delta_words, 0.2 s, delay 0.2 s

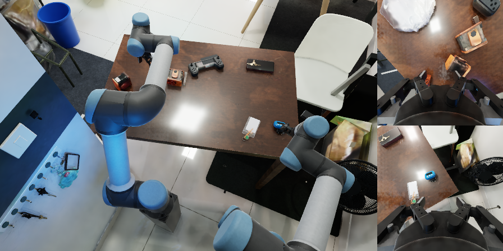R 464 1005 447, 14 95 28, 78 6 -62, 85. L -231 1050 902, -7 100 -4, 77 3 -63, 74. Camera 1195, 0 89 45, 100 0 0

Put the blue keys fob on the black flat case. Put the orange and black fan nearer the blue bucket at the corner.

R right 9 down 97 away 106 tipaway 12 ccw 22 tipright 10 L left 138 down 8 near 23 tipnear 6 cw 7 tipleft 3 open 9
